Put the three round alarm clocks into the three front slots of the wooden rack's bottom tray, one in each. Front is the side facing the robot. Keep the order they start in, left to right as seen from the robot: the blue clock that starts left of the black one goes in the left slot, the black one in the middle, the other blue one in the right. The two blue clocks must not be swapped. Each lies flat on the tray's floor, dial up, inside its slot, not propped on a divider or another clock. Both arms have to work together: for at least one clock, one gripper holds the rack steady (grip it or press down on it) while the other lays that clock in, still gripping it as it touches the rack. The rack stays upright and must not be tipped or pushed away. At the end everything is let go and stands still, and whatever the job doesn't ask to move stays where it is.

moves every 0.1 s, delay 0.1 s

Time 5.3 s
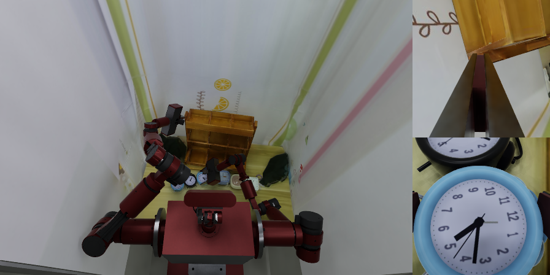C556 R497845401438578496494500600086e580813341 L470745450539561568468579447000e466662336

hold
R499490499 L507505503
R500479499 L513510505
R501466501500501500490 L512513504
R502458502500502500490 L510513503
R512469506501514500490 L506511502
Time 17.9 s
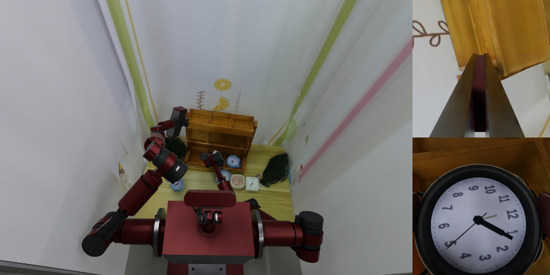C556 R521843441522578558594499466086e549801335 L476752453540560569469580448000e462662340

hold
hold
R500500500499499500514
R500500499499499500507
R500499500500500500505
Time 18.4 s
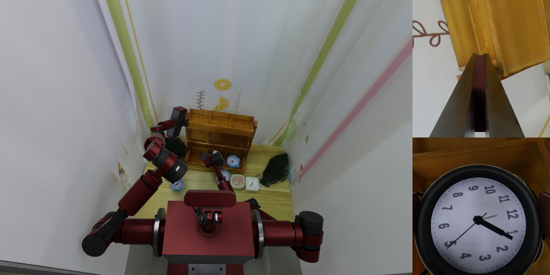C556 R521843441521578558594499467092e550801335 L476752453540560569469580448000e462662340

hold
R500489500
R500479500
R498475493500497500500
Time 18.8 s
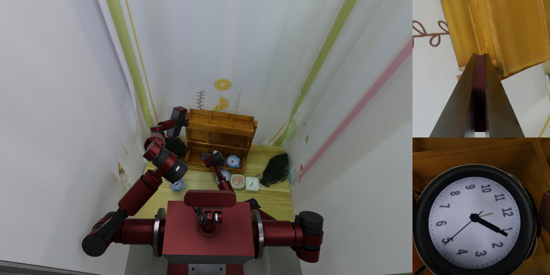C556 R522840440522579558594499466092e549801333 L476752453540560569469580448000e462662340

R494472485500495500500
R486483469500487501500
R479492458500480501500
R473499459499473500500
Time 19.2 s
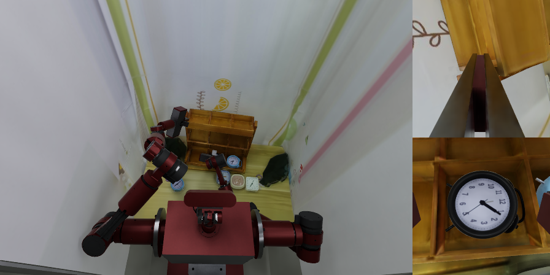C556 R516831429510579561599499485092e549805326 L476752453540560569469580448000e462662340

R469499466500468500500
R468500473500467501500
R467500477500467501500
R468500480500467501500
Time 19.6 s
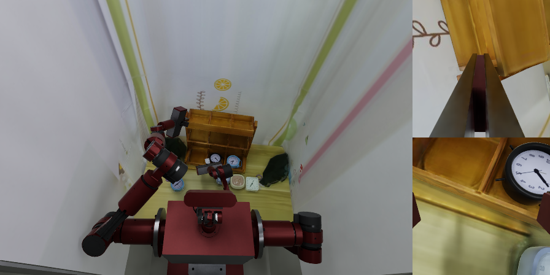C556 R501831417479579558594499535092e554811319 L476752453540560569469580448000e462662340

R468500481500466500500
R468500481500466500500
R468499481500466501500
R469499481499467501500
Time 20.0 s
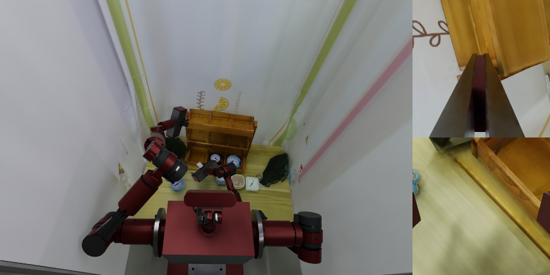C556 R487831408453579539564500577092e560813324 L476752453540560569469580448000e462662340

R469499481500467500500
R468499481500466500500
R468499481500466500500
R468498481500466500500
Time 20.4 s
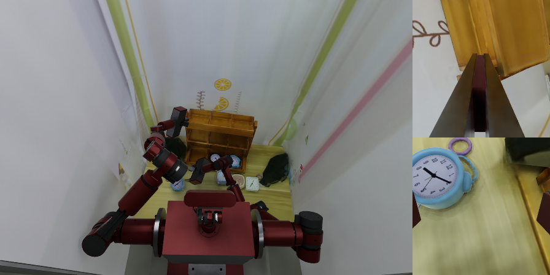C556 R474832400440579511517500598092e561807337 L476752453540560569469580448000e462662340

R467498481500466500500
R469498482500468500500
R471498482499470500500
R478506486499477500500
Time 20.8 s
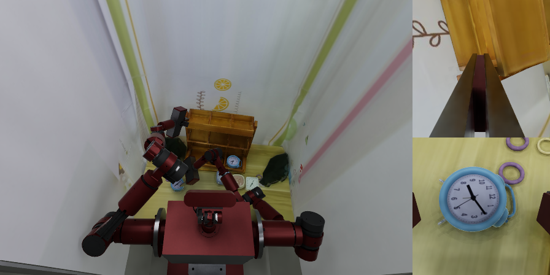C556 R460832392442579480469500595092e555795349 L476752453540560569469580448000e462662340

R483512490500483500500
R491515495500491500500
R496514498
R499509499
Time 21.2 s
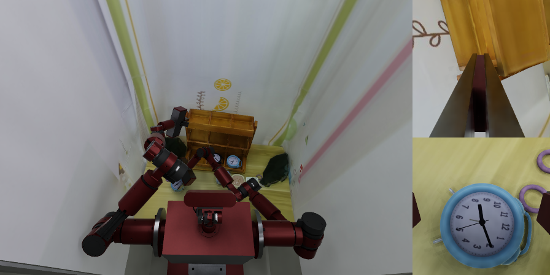C556 R456837389446579472454500589092e550786354 L476752453540560569469580448000e462662340

R500502500
hold
hold
R499501500
R498503500
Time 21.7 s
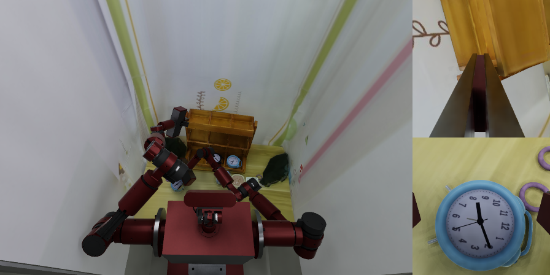C556 R456838389446579472454500589092e550786354 L476752453540560569469580448000e462662340

R499505500
R499507499
R499510499
R500512500
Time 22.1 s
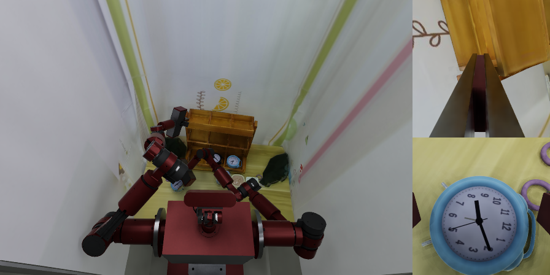C556 R456841389446579472454500589092e550786354 L476752453540560569469580448000e462662340

R500511500
R500510500
R500506500
R500503500
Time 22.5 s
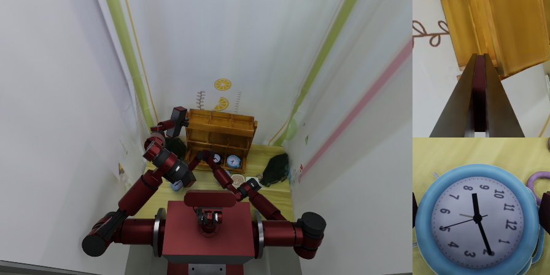C556 R456845389446579472454500589092e550786353 L476752453540560569469580448000e462662340

R500501500500500500460
R500500500500500500460
R500500500500500500460
R500500500500500500460
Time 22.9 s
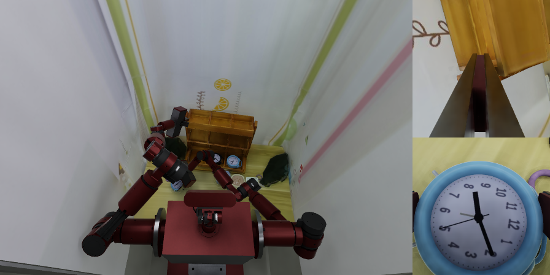C556 R456845389446579472454500589086e550787353 L476752453540560569469580448000e462662340

R500501499500500500460
hold
hold
hold
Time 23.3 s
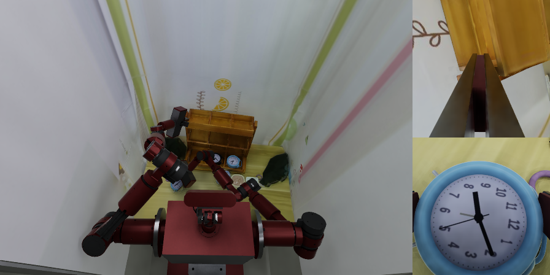C556 R456845389445579472454500589086e550787353 L476752453540560569469580448000e462662340

hold
R500489500
R500479500
R501467502501501500490
R502459503501503500490
R509470511500515501490
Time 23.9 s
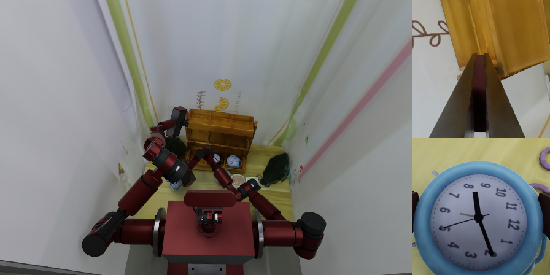C556 R455833388445579473456500590086e551789352 L476752453540560569469580448000e462662340

R516485520500526501490
R522497523500531500490
R523499525500534500490
R524501526500535500490
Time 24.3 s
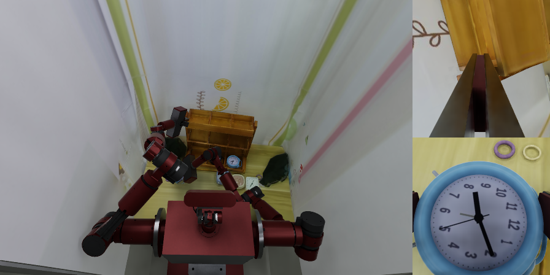C556 R463828398439579500500500600086e556799345 L476752453540560569469580448000e462662340

R523501526501534500490
R523501526501534500490e497515471
R524500526500535500490e492510473
R523499525500535500490
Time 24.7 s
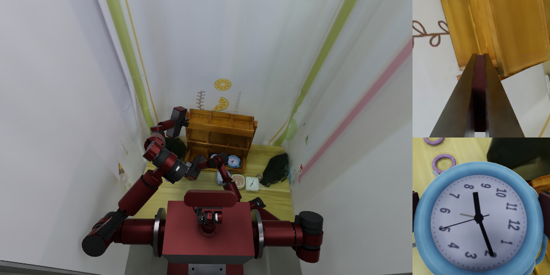C556 R474829410448579532551500586086e556806334 L476752453540560569469580448000e462662340

R523499525501534500490
R522500527501534500490
R521500529500534500490
R519500535500534500490
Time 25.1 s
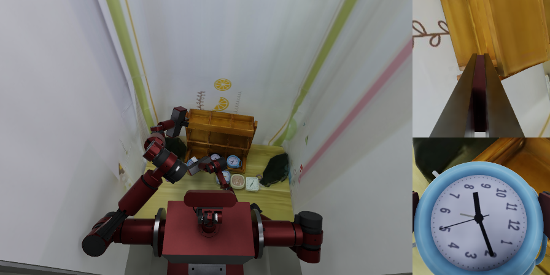C556 R484830422471579554588500548086e551804329 L476752453540560569469580448000e462662340

R517500540500533499490
R508501543501525499490
R501501545501518500490
R500504533501512500490
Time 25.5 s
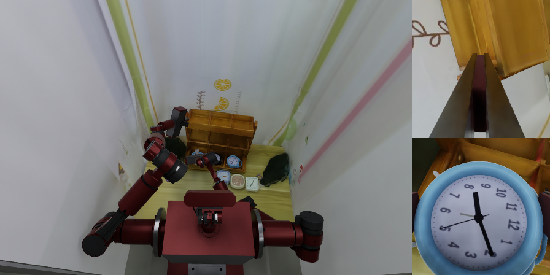C556 R489831440495579561600500509086e544795336 L476752453540560569469580448000e462662340

R499506520501506499490
R499504508
R500500502
hold
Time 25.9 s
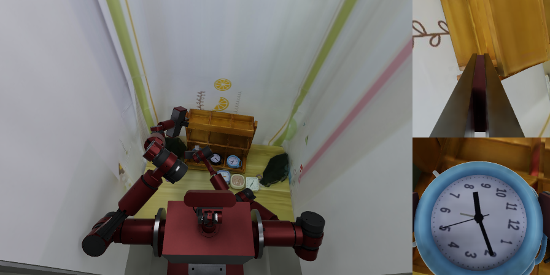C556 R489833444499579562600499504086e543790342 L476752453540560569469580448000e462662340

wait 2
R498505500
R497511500
R498516500
R499519500
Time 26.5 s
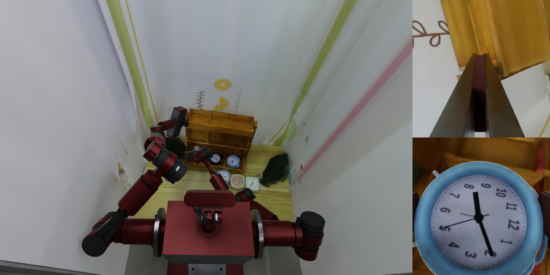C556 R488836445498579562600499504086e543790342 L476752453540560569469580448000e462662340

R500517500
R501513500
R501509500
R500507500
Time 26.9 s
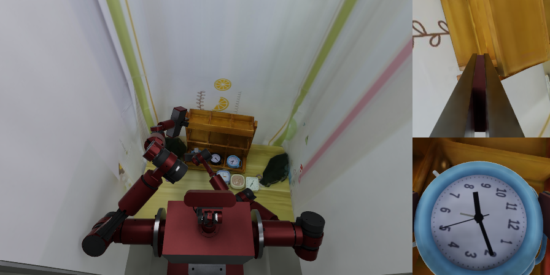C556 R488842445498578562600499504086e543790342 L476752453540560569469580448000e462662340

R500505500
R500504500
hold
hold
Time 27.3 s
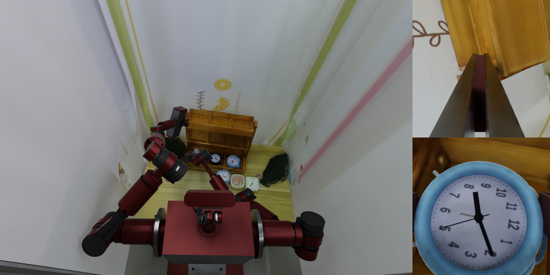C556 R487843445498578562600500504086e543790342 L476752453540560569469580448000e462662340

hold
hold
R500500500499500500514
R500499500499500500507
R500499500500500500506
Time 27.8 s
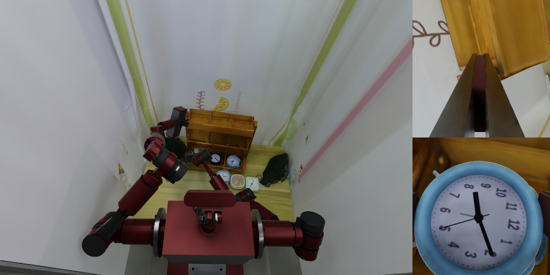C556 R488843445499579562600499504092e543790342 L476752453540560569469580448000e462661339

R500499500
R500488500 L499491500
R500477500 L499481499
R500474490500498500500 L493477489500500500523
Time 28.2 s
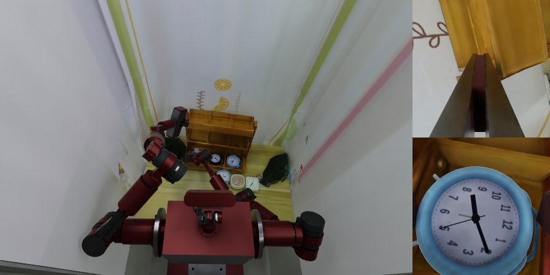C556 R488840445499579562600499503092e543792340 L475750452539562568468579447000e461660337

R500473480500496500500 L487476478500500500523
R505481462501494501500 L483482471500500500540
R509489449502492501500 L481486467500500500534
R520493448504493501500 L486491474500500499540
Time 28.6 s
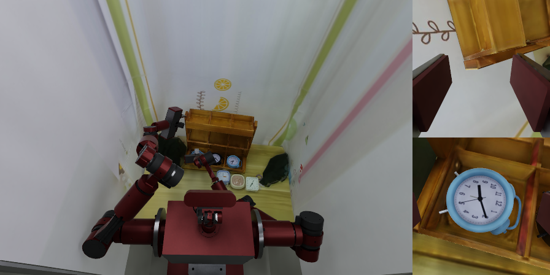C556 R490829430493577563599499513092e545800329 L468743440539562568468578447056e460654329

R531490455507495502500 L491493484501500499536
R538490458508496502500 L496497492500500500513
R540490460509495502500 L499498498
R539490464508496502500
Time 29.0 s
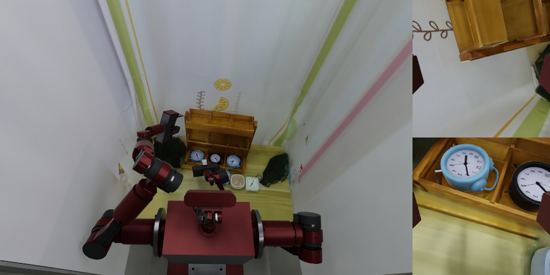C556 R504824412485569571598500521092e555814308 L466742436539562568468578447092e459652325

R537491466508497502500e533521458
R526493476506497501500e525514468
R517497484503498500500
R508498493
